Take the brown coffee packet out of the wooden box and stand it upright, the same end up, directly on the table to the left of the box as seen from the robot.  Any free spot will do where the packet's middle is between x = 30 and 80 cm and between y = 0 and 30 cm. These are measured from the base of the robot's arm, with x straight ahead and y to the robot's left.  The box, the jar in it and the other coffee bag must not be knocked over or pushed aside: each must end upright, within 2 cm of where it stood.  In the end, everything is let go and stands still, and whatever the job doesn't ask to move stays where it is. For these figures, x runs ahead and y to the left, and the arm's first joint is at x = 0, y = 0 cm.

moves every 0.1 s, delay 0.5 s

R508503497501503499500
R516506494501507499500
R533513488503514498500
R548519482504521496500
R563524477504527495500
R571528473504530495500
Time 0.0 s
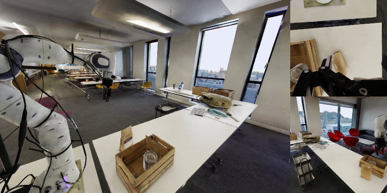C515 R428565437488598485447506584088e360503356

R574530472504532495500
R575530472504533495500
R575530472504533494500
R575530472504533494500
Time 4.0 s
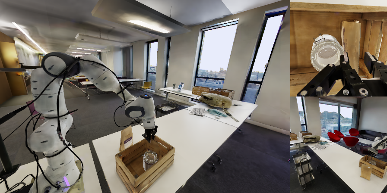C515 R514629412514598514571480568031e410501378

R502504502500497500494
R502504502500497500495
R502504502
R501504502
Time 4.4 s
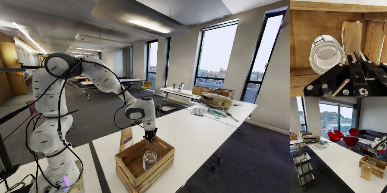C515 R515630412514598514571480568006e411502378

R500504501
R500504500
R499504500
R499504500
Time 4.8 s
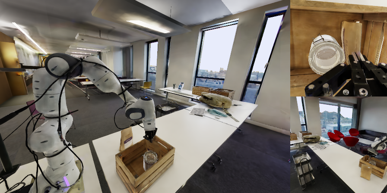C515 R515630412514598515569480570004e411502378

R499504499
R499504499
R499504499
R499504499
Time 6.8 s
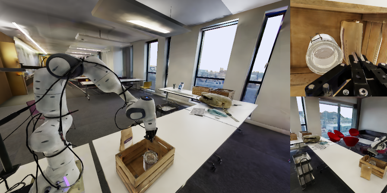C515 R516630413513598515566480573004e411502378

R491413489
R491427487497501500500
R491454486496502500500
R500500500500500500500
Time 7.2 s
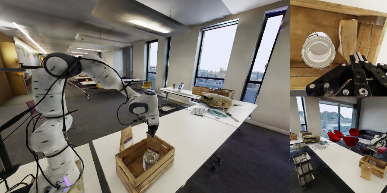C515 R519615415512598517562479576000e407501377

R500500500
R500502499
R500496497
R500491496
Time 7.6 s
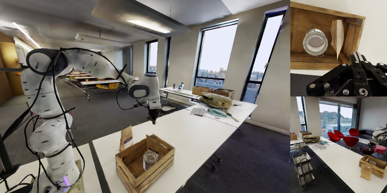C515 R518593416513597519559477577000e399499374

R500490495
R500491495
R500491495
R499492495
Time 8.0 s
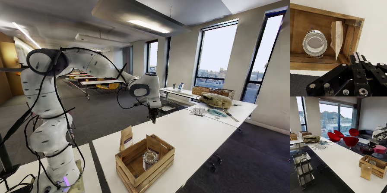C515 R518595417511597520559478577000e399499375

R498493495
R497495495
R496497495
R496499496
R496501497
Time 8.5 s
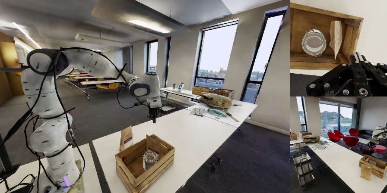C515 R519594417512597520559477577000e399499375

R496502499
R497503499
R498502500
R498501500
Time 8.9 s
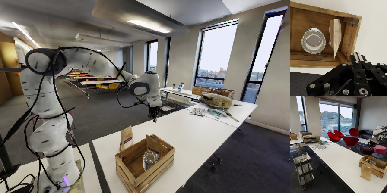C515 R519592417513597520559476577000e399499374

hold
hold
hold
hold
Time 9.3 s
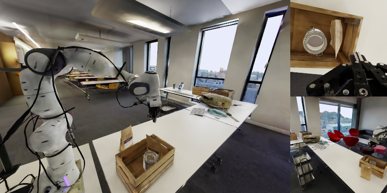C515 R519593416512597520560477577000e398499374

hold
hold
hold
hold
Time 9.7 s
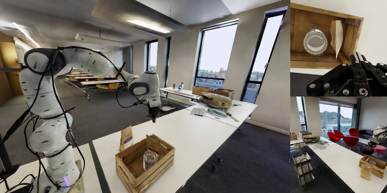C515 R518592416512597520560477577000e398499374

hold
R499505497500500499514
R497510494500500499514
R494521489499500499540
R491530485498500499535
R492536486498500498540
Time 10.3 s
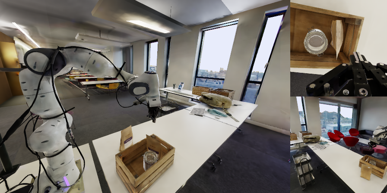C515 R518592416512597519560477577000e398498374

R494539489498500498540
R498533494498499498540
R501526498499499498540
R505516501499498499540
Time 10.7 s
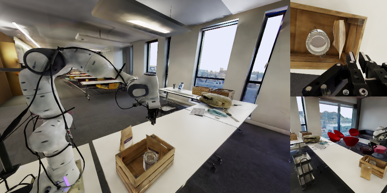C515 R516597414512598518561479576021e398498374

R506510502500498499532
R507505502500498499523
R507504502500499499515
R507504502500499499506
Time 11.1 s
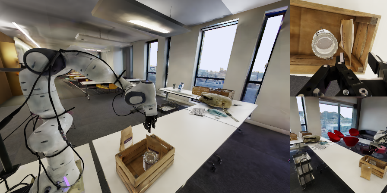C515 R513607411513598516562480576056e398499374

R507504502
R506504502
R505503502
R504501502
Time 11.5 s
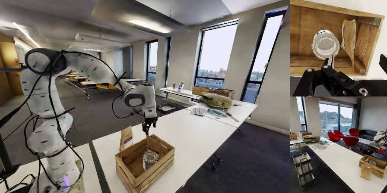C515 R513609411513598515561480576088e399499374

R503499502
R502498502
R501498501
hold
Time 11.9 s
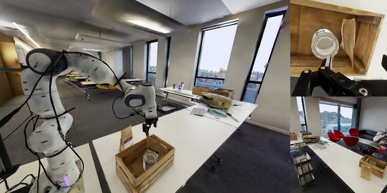C515 R514610411513598515561480576088e400499374

hold
hold
hold
R500509501
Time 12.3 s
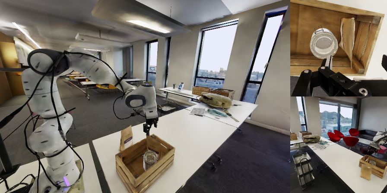C515 R515610411514598515561479577088e400499375

R500517503
R502530506500499501480
R504540508501499501480
R505547509501500500463
R505550510501500500472
R504544509502501500469
R503537508502501500478
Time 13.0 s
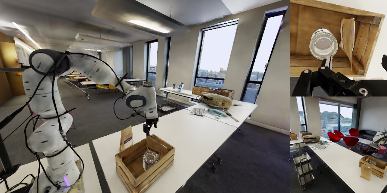C515 R515613412513598515560480577085e403500376

R502525507502501500484
R501515506502501500493
R501506506502501500466
R501501505503501499469
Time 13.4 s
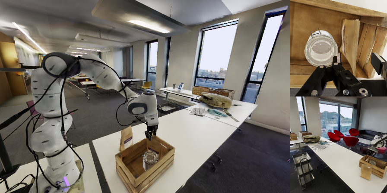C515 R517627414512598514559482578048e411502378

R502499505503501499472
R501499504502501499482
R500499504502501499490
R500499504502501499492
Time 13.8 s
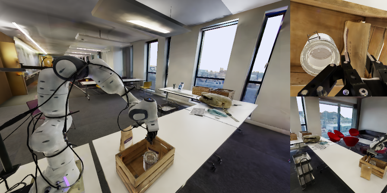C515 R517634415511598514560483578028e416504380

R500499503502501499493
R500499502501501499493
hold
hold
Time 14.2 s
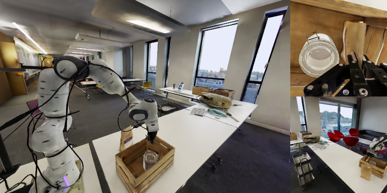C515 R517634415511598514559482578008e417504380

R499499499
R499499498
R498499498
R498499498
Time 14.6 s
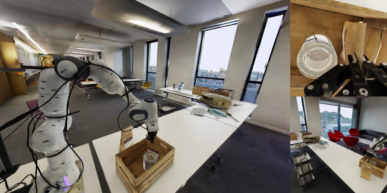C515 R518634416512598516560481578007e417504381

R498499498
R498499498
R498499498
R498499498
R498499498
R499499499
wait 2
R500494499
R500489498
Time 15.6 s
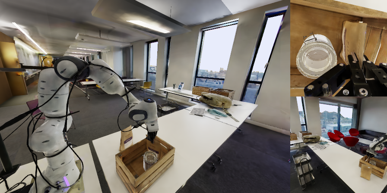C515 R518634416512598516560480578007e417504380

R502483494
R503478491
R503476489
R504475488
R503481491
R503487494
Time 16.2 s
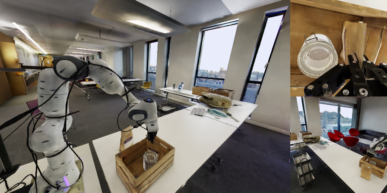C515 R518633415513598516560480577007e416504380

R503493497499497501493
R503496498499497501493
R503497498499497501493
R504497498499497501493
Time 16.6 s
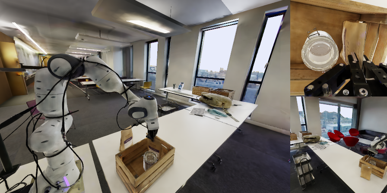C515 R518627412513598516562479576007e413502378

R504497499
R503498501
R502500502
R501502502
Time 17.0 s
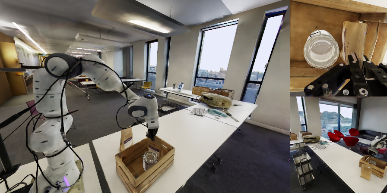C515 R518626412512598516561479576007e411502378

R500503502
R500503501
R501503501
R501503500
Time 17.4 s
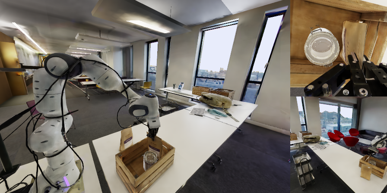C515 R519624411512598516560480578007e411502378

R501502500
hold
hold
R502499501
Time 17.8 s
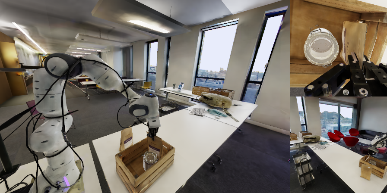C515 R519625411511598516559480578007e412502378

hold
hold
hold
hold
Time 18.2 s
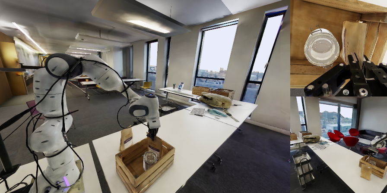C515 R519625411511598516560481578007e412502378

hold
R500491500
R500482499
R499470499
R496460498
R494451497
R492447497
R491445497
R491445496
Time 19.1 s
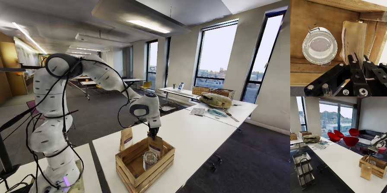C515 R520623412512598516559480578007e411502378

R491444497
R491443498
R487455512
R484467526
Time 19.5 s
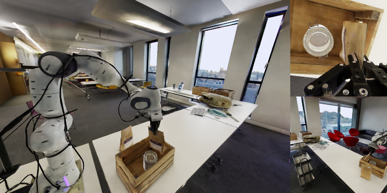C515 R521609412512598517558480579007e406500376

R482480533
R481490540
R481495542
R481497543
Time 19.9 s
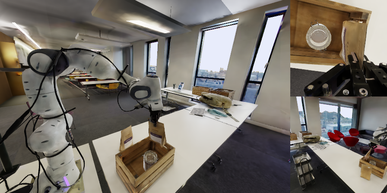C515 R520594412512598517558479579007e400499374

R486497531
R487497532
R488498534
R487498540
